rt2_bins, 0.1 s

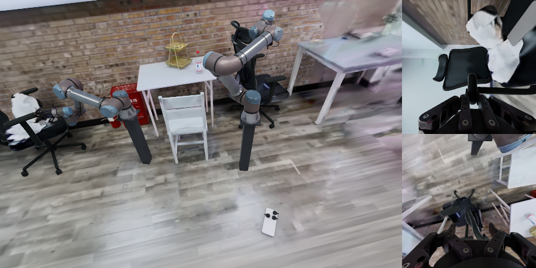R 377 -601 1092, 50 -1 -87, 0 100 -1, 88. L -118 1393 711, -29 96 0, 0 0 -100, 19. Camera -1279 -377 1671, 72 15 -68, 14 -99 -7

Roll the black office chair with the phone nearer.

0 128 128 128 128 128 128 0 127 126 128 128 128 128 255
